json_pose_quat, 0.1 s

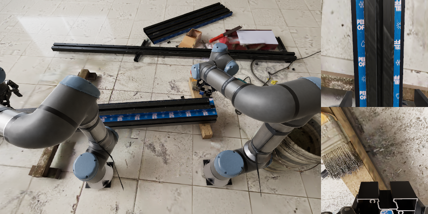R 474 -315 113, -21 8 -97, -36 -93 0, 71. L 295 702 300, 0 0 -100, 100 6 0, 88. Camera -184 -25 1021, 52 0 -85, -2 -100 -2
{"right": {"position": [0.474, -0.315, 0.113], "rotation": [0.020, -0.977, 0.181, 0.111], "gripper": 0.071}, "left": {"position": [0.295, 0.702, 0.300], "rotation": [0.001, -0.686, -0.728, 0.002], "gripper": 0.088}}

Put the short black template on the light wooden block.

{"right": {"position": [0.472, -0.276, 0.092], "rotation": [0.009, -0.990, 0.067, 0.123], "gripper": 0.031}, "left": {"position": [0.295, 0.702, 0.299], "rotation": [0.001, -0.686, -0.727, 0.002]}}
